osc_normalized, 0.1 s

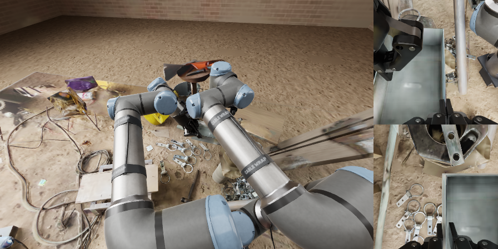R 423 -121 498, 0 -1 -100, -94 35 0, 12. L 360 -42 502, -20 -55 -81, -94 34 0, 4. Camera -114 27 1090, 68 -2 -73, -5 -100 -3

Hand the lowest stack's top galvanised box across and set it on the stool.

[-0.007, -0.011, 0.063, 0.000, 0.000, 0.000, -0.01, 0.000, 0.000, 0.000, 0.000, 0.000, 0.000, 0.99]
